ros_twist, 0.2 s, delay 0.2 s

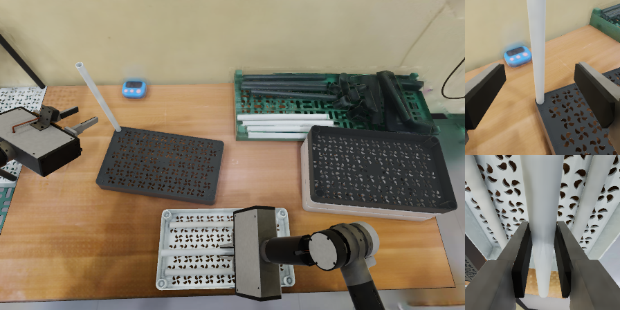R 366 51 72, 11 44 -89, -99 -1 -12, 13. L 649 370 173, 77 -44 -47, -50 -87 0, 48. Camera 287 68 718, 44 -5 -90, -2 -100 5

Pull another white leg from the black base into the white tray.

right_twist: {linear: {x: -0.001, y: -0.007, z: -0.057}, angular: {x: -0.01, y: -0.04, z: 0.01}}
right_gripper: {position: 0.000}
left_twist: {linear: {x: 0.000, y: 0.000, z: 0.000}, angular: {x: 0.00, y: 0.00, z: 0.00}}
left_gripper: {position: 0.049}
